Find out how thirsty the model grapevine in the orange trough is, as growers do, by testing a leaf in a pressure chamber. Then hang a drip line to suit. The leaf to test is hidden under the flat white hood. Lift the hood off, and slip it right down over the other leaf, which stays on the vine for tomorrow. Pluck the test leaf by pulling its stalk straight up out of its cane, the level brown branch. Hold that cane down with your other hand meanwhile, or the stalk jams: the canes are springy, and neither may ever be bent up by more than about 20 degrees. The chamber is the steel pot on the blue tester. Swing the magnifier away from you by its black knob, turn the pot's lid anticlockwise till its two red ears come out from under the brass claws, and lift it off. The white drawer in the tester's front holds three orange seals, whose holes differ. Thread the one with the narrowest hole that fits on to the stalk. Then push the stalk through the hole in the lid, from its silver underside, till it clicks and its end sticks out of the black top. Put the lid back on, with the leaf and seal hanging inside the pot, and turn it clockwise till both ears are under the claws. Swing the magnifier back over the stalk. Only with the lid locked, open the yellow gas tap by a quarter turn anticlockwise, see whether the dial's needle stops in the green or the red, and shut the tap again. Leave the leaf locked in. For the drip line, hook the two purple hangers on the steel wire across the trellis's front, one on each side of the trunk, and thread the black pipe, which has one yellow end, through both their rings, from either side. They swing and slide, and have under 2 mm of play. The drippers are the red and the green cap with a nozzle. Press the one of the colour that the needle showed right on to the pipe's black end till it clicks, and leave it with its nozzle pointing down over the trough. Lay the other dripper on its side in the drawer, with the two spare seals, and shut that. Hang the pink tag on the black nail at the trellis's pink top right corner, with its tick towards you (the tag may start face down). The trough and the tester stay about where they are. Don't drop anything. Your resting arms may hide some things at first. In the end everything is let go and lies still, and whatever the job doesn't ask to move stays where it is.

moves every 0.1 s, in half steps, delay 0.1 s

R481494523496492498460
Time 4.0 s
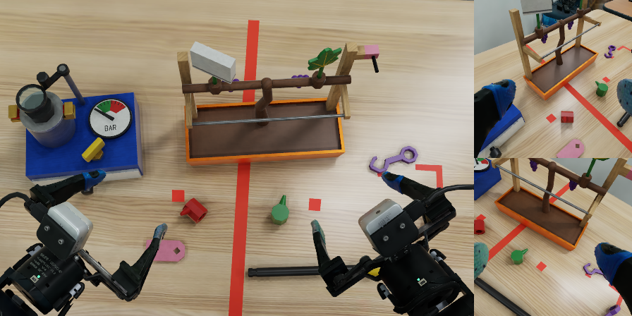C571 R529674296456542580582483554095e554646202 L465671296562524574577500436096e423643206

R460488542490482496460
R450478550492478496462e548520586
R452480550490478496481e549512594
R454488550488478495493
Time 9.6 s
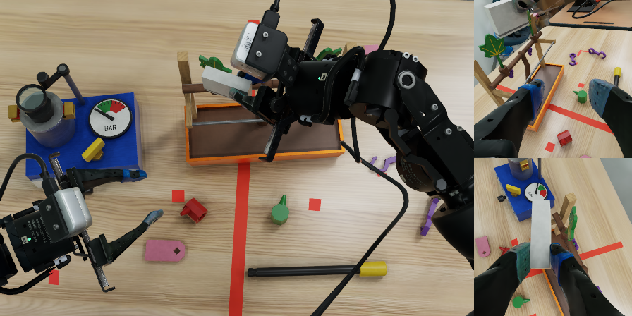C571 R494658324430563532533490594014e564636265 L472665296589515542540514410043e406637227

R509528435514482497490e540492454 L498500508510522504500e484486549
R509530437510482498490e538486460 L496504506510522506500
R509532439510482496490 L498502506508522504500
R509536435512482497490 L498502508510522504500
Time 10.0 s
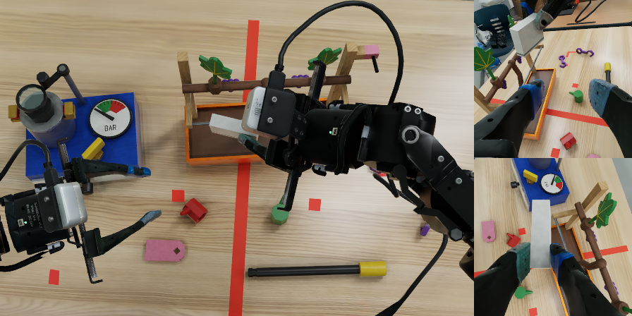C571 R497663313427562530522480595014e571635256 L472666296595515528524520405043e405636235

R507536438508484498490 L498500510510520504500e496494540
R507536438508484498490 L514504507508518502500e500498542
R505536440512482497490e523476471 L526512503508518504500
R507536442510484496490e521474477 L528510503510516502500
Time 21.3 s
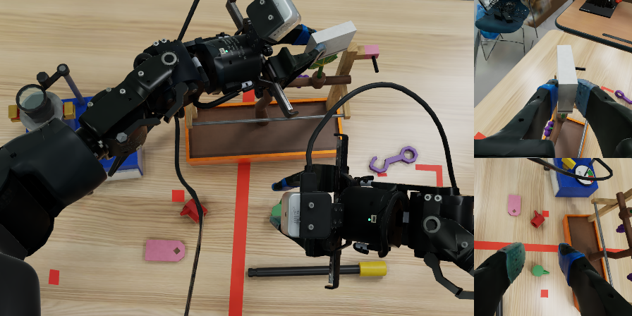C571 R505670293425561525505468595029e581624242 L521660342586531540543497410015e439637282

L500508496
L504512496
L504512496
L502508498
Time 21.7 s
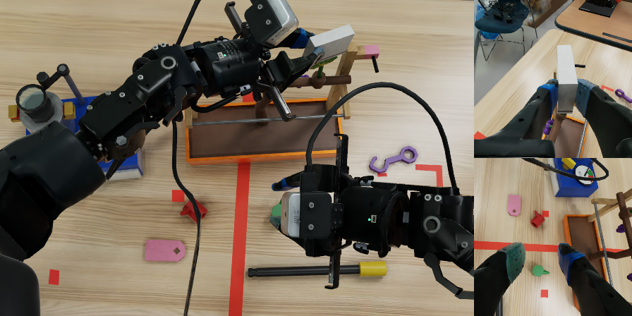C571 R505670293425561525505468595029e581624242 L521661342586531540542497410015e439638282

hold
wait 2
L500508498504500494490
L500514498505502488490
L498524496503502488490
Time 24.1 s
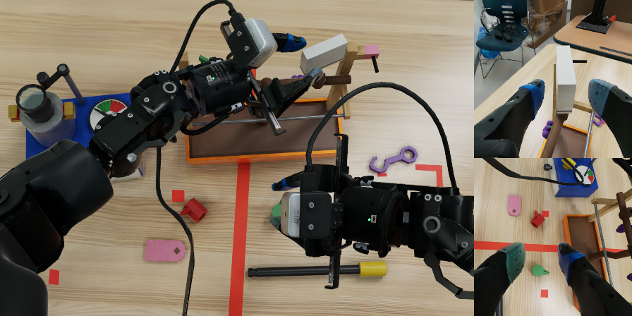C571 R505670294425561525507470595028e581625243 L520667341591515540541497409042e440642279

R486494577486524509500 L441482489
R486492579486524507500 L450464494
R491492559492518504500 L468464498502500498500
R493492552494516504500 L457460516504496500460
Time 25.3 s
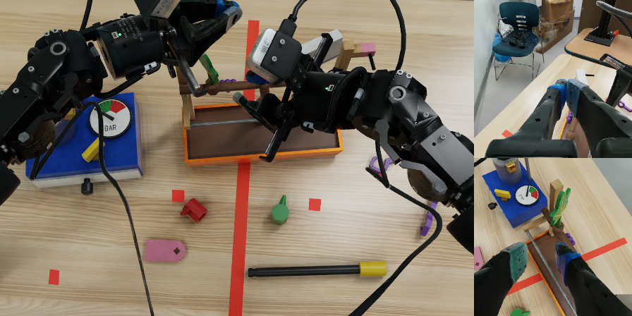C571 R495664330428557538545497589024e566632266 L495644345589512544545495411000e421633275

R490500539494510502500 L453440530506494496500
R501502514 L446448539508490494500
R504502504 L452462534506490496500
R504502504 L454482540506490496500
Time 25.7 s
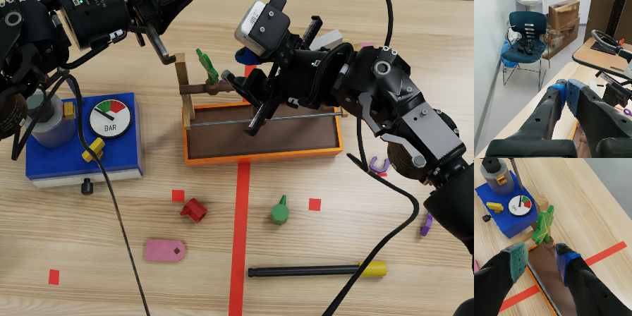C571 R492664335428557539548501588024e561633270 L487634350587509548548496412000e419630276

R504502504 L448498551508490494500
R504502504 L458504542506490496500
L473524521504490496500
L475544511506490494500
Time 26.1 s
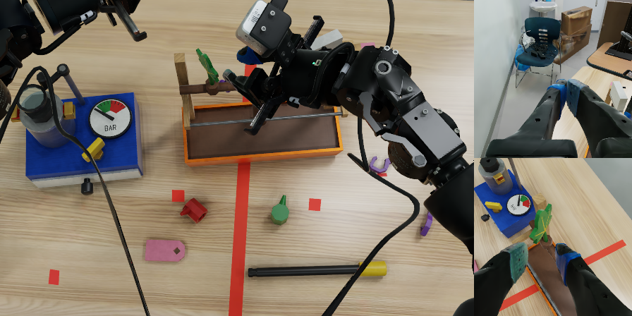C571 R493664336429558540549501587024e561633270 L478634358584503554554498416000e420629277

L480542507502494498500e500502498
L492548490498496500500e492502492
L499548476
L501550472
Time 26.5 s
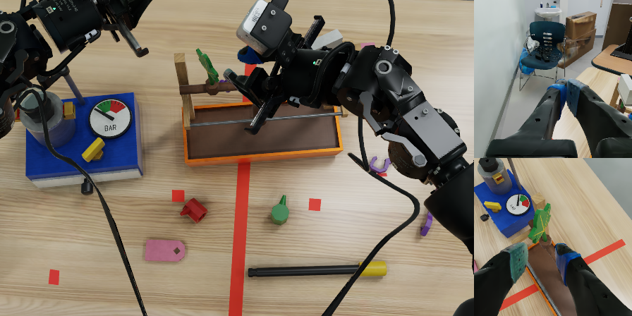C571 R493664336429558540549501587024e561633270 L477643357583499556556499417000e421631276

L506564468
L510558467502500498500
L514564465
L509542478
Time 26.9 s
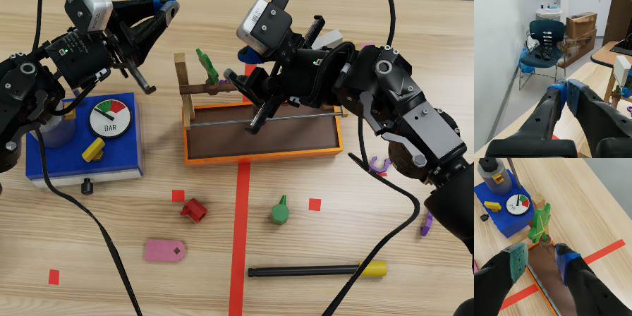C571 R493664336429558540549501587024e561633270 L477654351582499557557499418000e420636272

L507540478
L507548474
L508564468
L503544480
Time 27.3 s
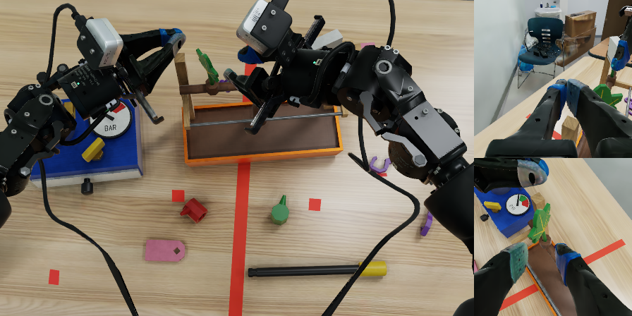C571 R493664336429558540549501587024e561633270 L479664346582498557557499418000e421639270

L501530488
L503526488
L505534484
L505542482496500506500
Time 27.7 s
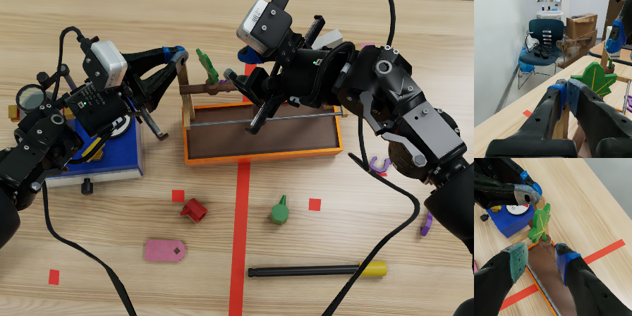C571 R493664336429558540549501587024e561633270 L479668344581495558558500419000e422642269

L507548480494502508500
L507552478492504510500
L509558476489504513500
L509562472487504515500
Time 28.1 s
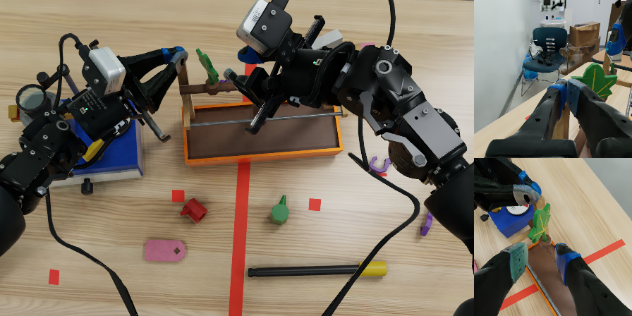C571 R493664336429558540549501587024e561633270 L479668344579490560560501420000e423643269

L511568469487506515500
L510572467487506515500
L510572467485508517500
L510572467483510519500
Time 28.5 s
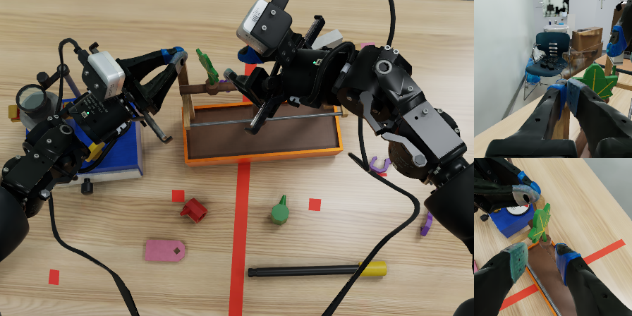C571 R493664336429558540549501587024e561633270 L479667344578486561562501421000e424644268

L513572469483510519500
L511572469483508521500
L513572469481508521500
L513572469481510521500
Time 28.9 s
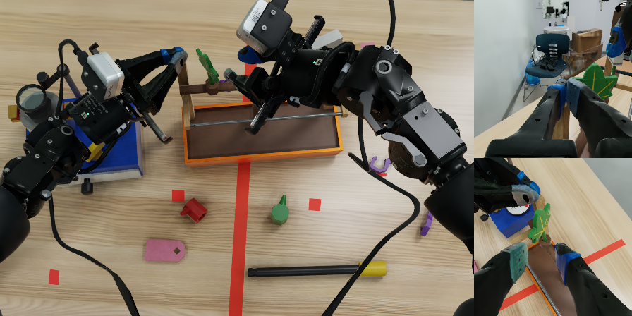C571 R493664336429558540549501587024e561633270 L479667344578486561562501421000e424644268

L513572469481510521500
L513572469481510521500
L511572469483510521500
L511572469483510521500
L513572469481508521500
L513572469481508521500
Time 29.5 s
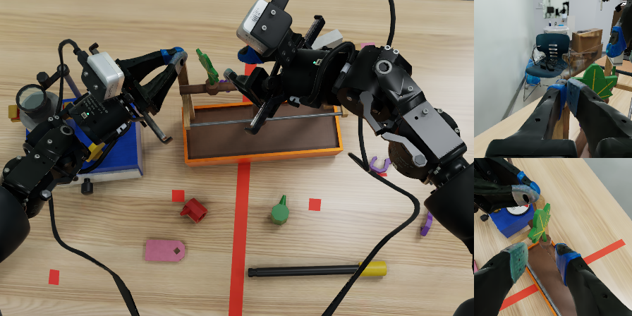C571 R493664336429558540549501587024e561633270 L479667344578486561562501421000e424644268

L513572469481510521500
L500500500500500500500
hold
L502506498
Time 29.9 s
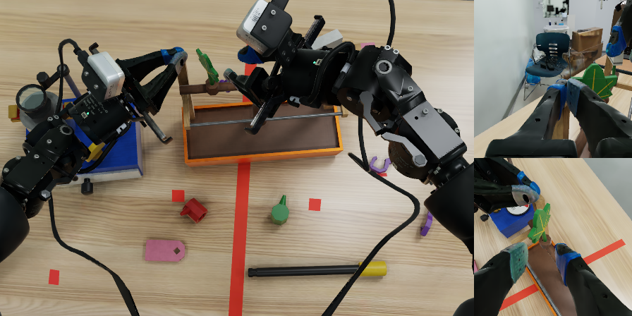C571 R493664336429558540549501587024e561633270 L479667344578486561562501421000e424644268

L502506498
L502506498
R496502498500516500500 L498498492
R494502496500534500500 L495488484
R481502485500534500500 L498496468496502504500
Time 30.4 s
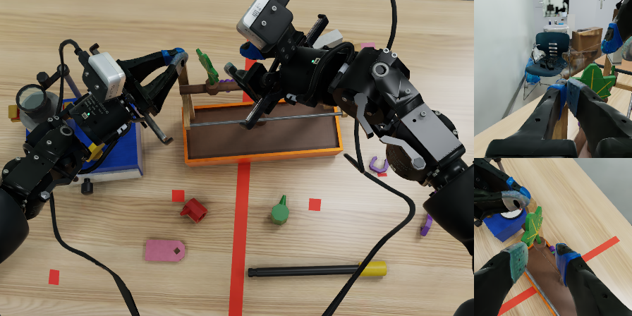C571 R493664337433557547558500582024e561633270 L479667343579487560561501421000e423644267

R481502485500534500500 L494504458496500504500
R479498487502534500500 L496516464494502504500
R477498487502532500500 L499524476492504506500
R479500487500518502500 L498516490496502504500
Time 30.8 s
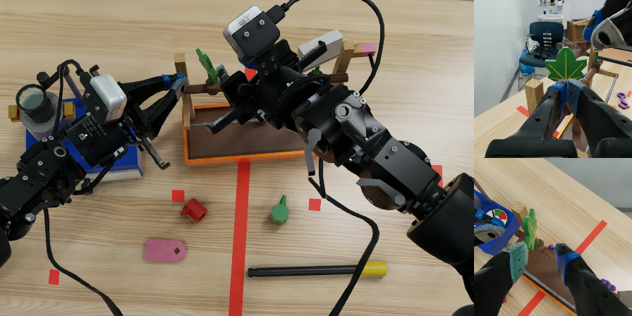C571 R492664337450557565579500561024e560637268 L479671335580494559559500419000e418643263

R487504489 L498512502498502502500
R496504494 L502516508498502504500
R496504496 L501514512498502504500
R496504496 L504504510
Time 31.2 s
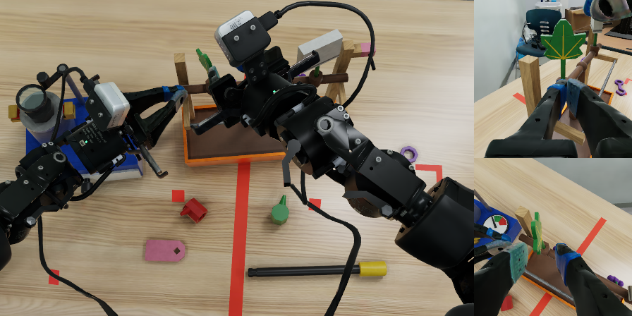C571 R490663336453557567582501557024e559638268 L479677334582500558558498418000e419644263

R496504496 L499496516
R496502496 L499494518
R498500496 L501494522
R498500498 L501496522
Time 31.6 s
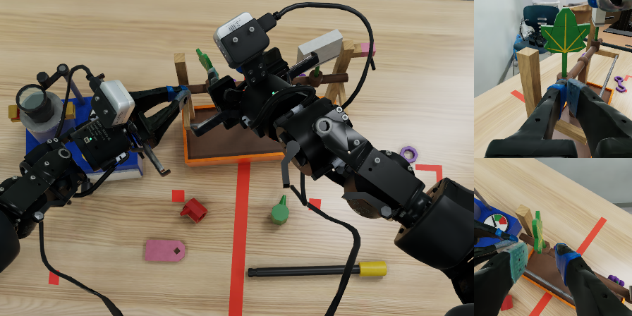C571 R490664336453557567582500557024e558638268 L480679336582501557557498418000e421645265

L499494518
L497490512
L496486508
L498486508
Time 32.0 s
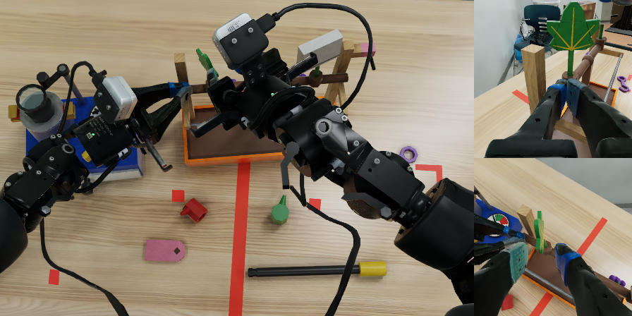C571 R490664335453557567582500558024e558639268 L480680337582502557557498418000e423645266

L496486508
L496486508
L498490506
L500494502
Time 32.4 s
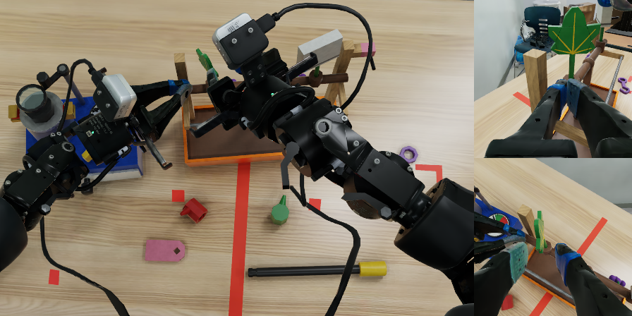C571 R490664335453557567582500558024e558639268 L480679338582501557557499418000e423645267

hold
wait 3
R491510512 L506504508
R485516523502498498500 L511506513
R485518525 L511508515
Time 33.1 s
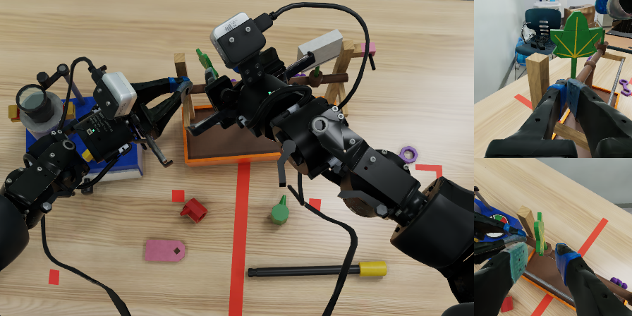C571 R489665336452557567582500558024e557639269 L480679339582500557557499418000e424645267

R493510516 L506506508
R493504514 L500506504500498500500
R491504514 L500508502
R493506514 L500510502
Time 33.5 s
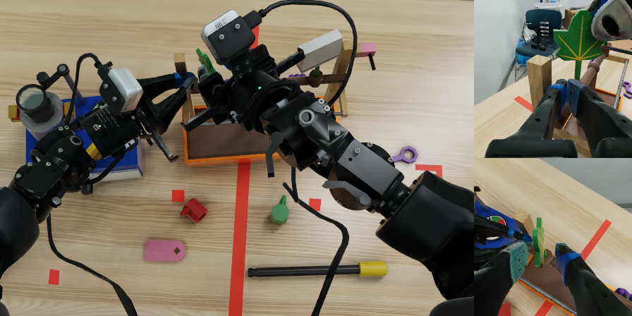C571 R486669339453558566581500558024e554640270 L482679341582499558558499418000e426646269

R495506514 L500510502
R495504512 L500508502
R496500508502500500477 L500510500
R498496506502500500477 L500514500
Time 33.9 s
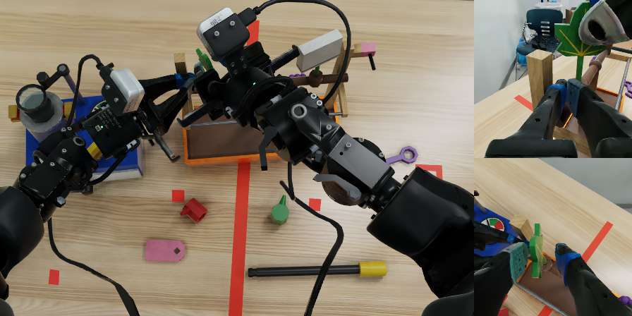C571 R485670341453558566581500558017e552640271 L482681341581499558558499419000e428646269

R500496504500500500491 L500512500
R500496504 L498508500
R500496504 L498508498
R500496504 L498508498
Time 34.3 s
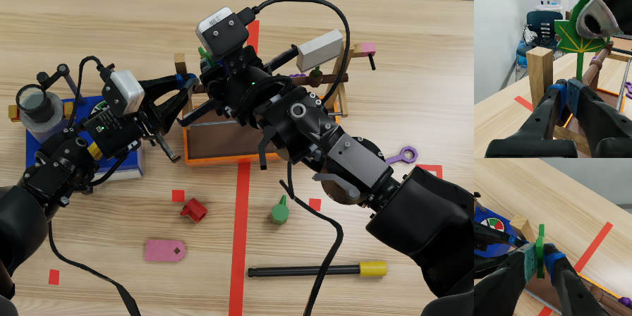C571 R485670341453558566581500558004e552640271 L482681341581498558558499419000e429647270

R500496504 L500508498
R500496504 L498508498
R500496502 L500508498
R500496502 L500508498
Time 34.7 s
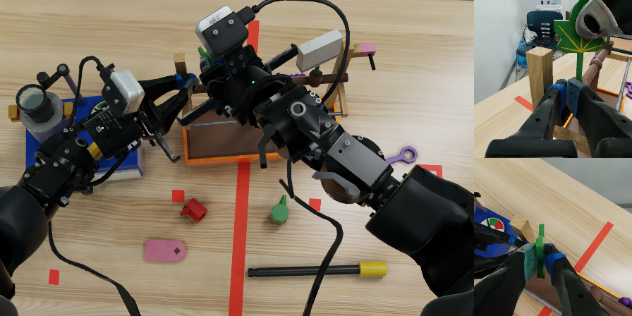C571 R485670341453558566581500559004e552640272 L482681341581498558558499419000e429647270

R500496502 L500506500
L500504500
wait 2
R502488500
R504478500
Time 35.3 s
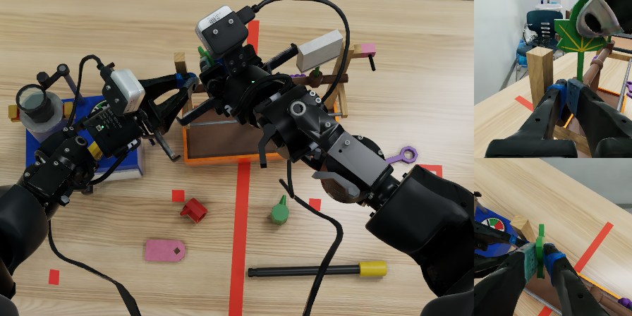C571 R485670341453558566581500559004e552640272 L482681341581498558558499419000e429647270

R504472500
R500470498
R500482500
R502496498
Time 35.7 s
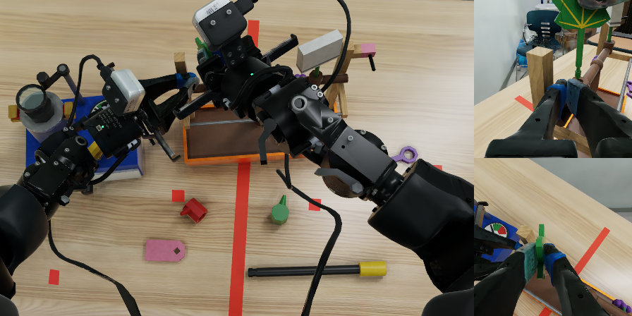C571 R484664342452557567581499559004e552638273 L482681341581498558558499419000e429647270

R504506494
R504506494
R502506496
R502506496
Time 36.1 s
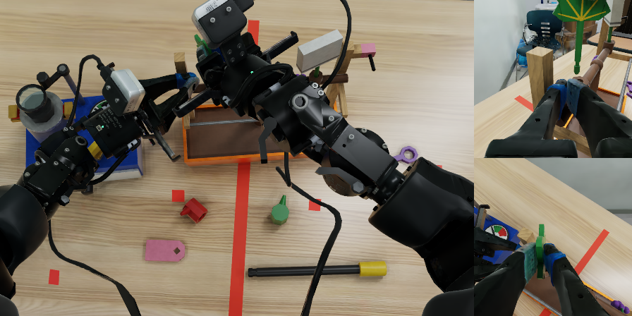C571 R484664342452557567581499559004e552638273 L482681341581498558558499419000e429647270

R502506496
R502504498
hold
hold
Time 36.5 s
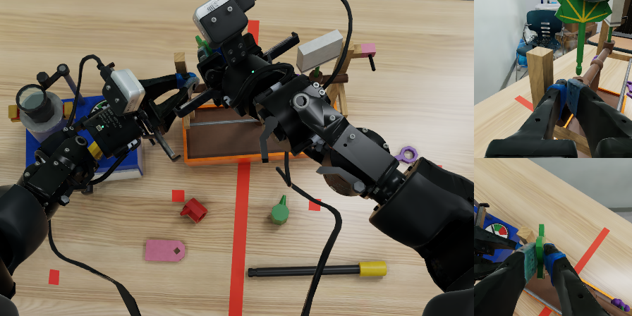C571 R485664342452557566581499559004e552638273 L482681341581498558558499419000e429646270

hold
R500486500
R500470500
R512480499488506509498 L481492487498498502500
R522500497475510515498 L465484474494494504500
R534516492469512518498 L452498460490484502540
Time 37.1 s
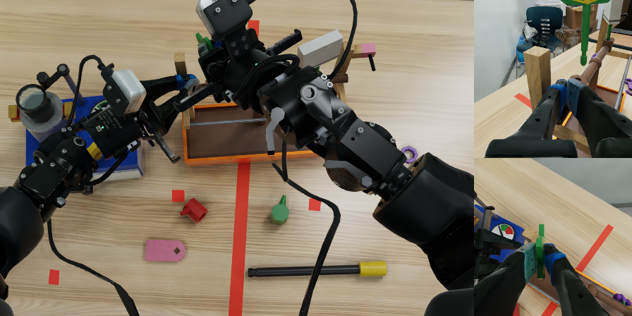C571 R486661341451560563582507557004e553637273 L481681340581502558558499419000e426646268

R535516488469512518498 L454514456488474501540
R524514491480508509498 L479504471494484496530
R521514485483506511498 L479504475494484496511
R527520471475508517498 L461510476490472500500
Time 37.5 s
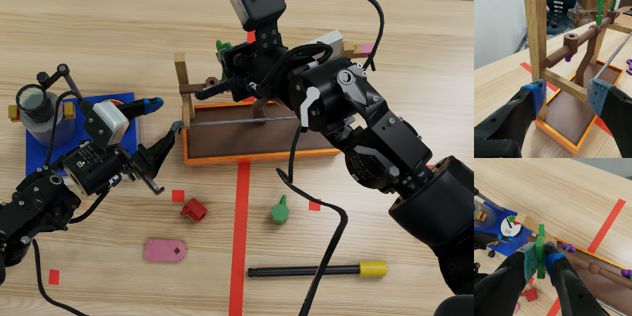C571 R491663338448565555583526549004e556638271 L473687331573513567568495427041e416644258

R527518479483506511498 L471510477492480500500
R525520471481506513498e508526468 L475510477492482498500
R532526456473508519498e510534455 L461514480490472500500
R544536450469510522498 L457524472486470503500e486500459
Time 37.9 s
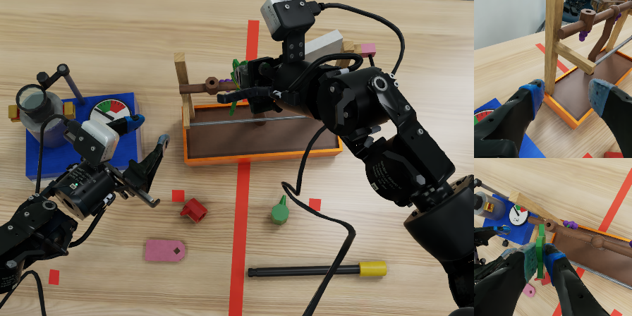C571 R497667333443568547582542539004e559641266 L466692326560523577579492440042e412643253

R546534452471510521498 L459524474486470505500e490500462
R529522469483506513498 L475506487494478500500
R531524470485504511498e496528462 L478504491496482500500
R538528464481506517498e494532452 L468510492494476500500
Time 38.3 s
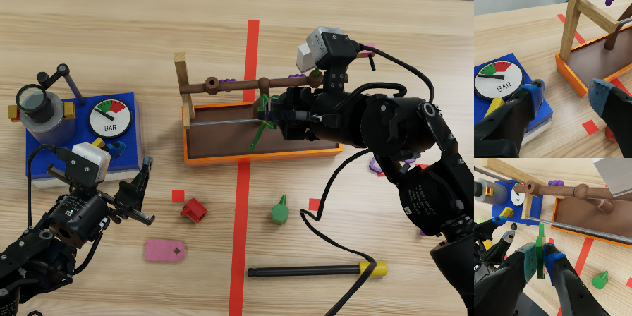C571 R505673324438568538578557525004e563644257 L459699320545535582589490455042e410643246

R538530468481508515498 L469510489494478500500
R519518483490504508498 L469514485490476502500
R508506498 L463520484488470505500
Re476520495 L461524480486468505500
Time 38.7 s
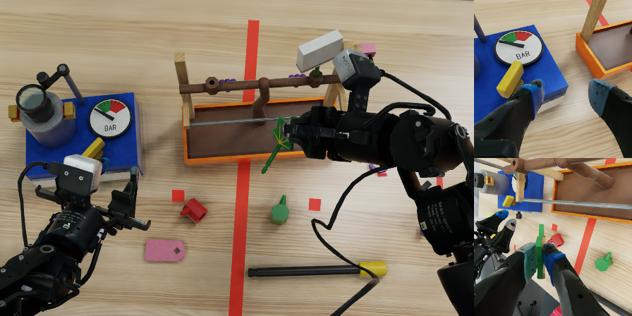C571 R510676319433566534573566518004e563648250 L452705316529545585595491472042e410643244

Re470524495 L463526480486468505500
R492500500 L465522484488472505500
R498504500 L471518485492476502500
R498504498 L474512491496478502500
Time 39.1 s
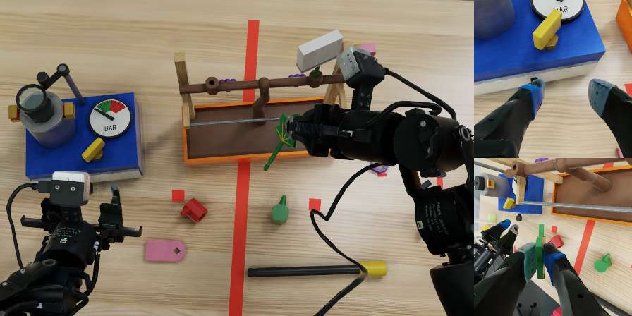C571 R511676320433565535573566518004e560651250 L443712310509557582600495493042e410644241

Re474518499 L484502499500486502500
Re474518499 L486500503500490502500e509510484
L484502503500488502500e509512482
R504502500 L484504501500486500500
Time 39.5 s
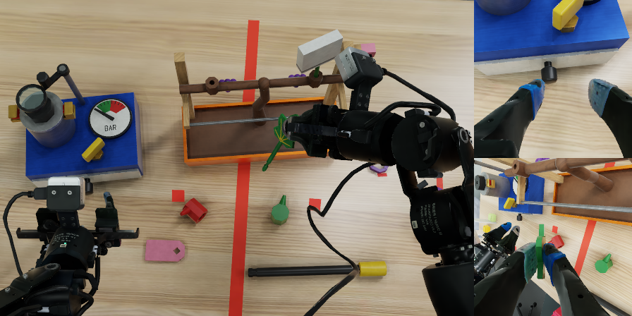C571 R510676320433565535573566518004e558652249 L440715308501562579600497502042e411645239

L484502501500488502500
L484500503502490502500
L488500503502490500500
Re486508501 L486500503500490502500
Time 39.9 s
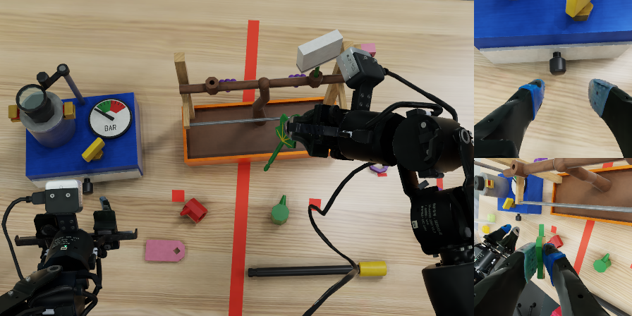C571 R511676320433566535573566518004e557652249 L438717306495564577600499507042e412647238

Re486508501 L488498505502492502500
L492494508504494500500e507508488
L494494510506496500500e507508488
L496492508506496500500
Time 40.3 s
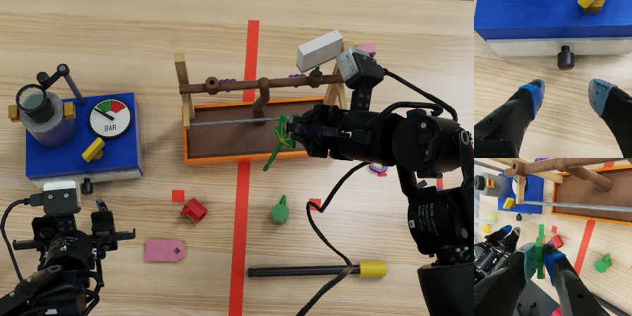C571 R511676320433566535573566518004e556653249 L437718305492566575599500511042e413647237

L496492508506498500500
L498490510506498500500
L497490512506498500500
L498492510
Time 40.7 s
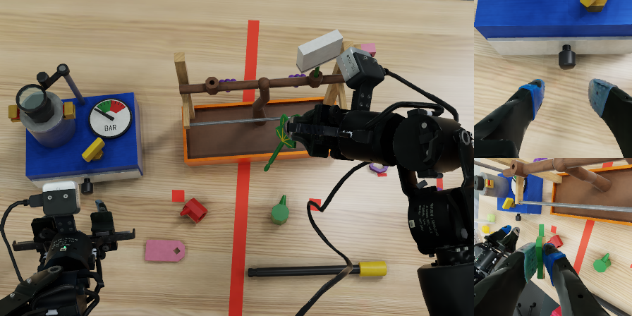C571 R511676320433566535573566517004e556653249 L436718305491566575599500512042e413648236

L500494506
L498496504
hold
hold
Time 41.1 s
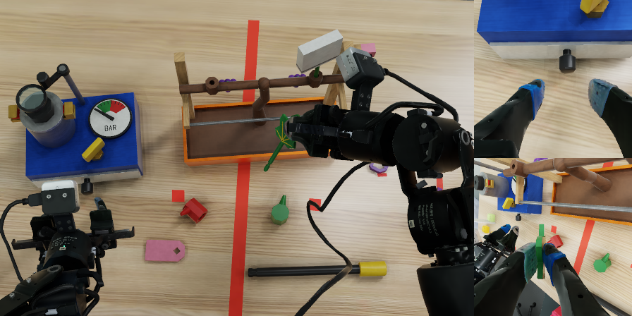C571 R511676320433566535573566518004e556653249 L436717306491565576599500512042e414648236

L501510520502500500500
L502520538504502498500
L500522540
L496524532
L497516516498500502460
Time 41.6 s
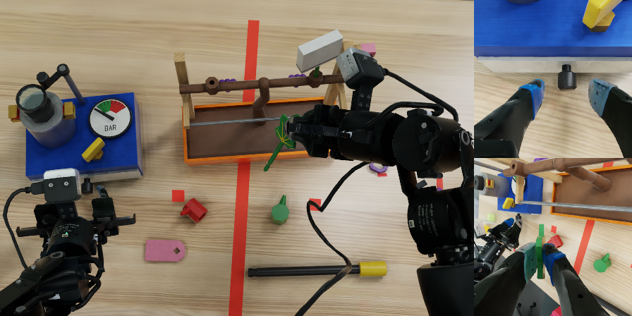C571 R511676320433566535573566518004e556653249 L436721312492563577599498512042e416651239

L498506506498500502460
L500502502500500502473
L498502500500500502483
L498502500500500502483
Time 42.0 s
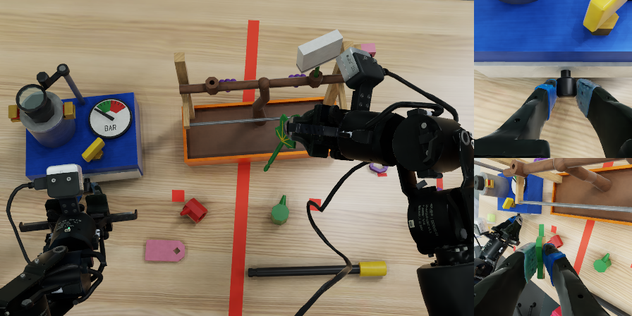C571 R511676320433566535573566518004e556653249 L436722314492563577599498512018e418652240

L498502500500500500483
L499502474
L498502454498500502490
L504502456
L504502464e500500468
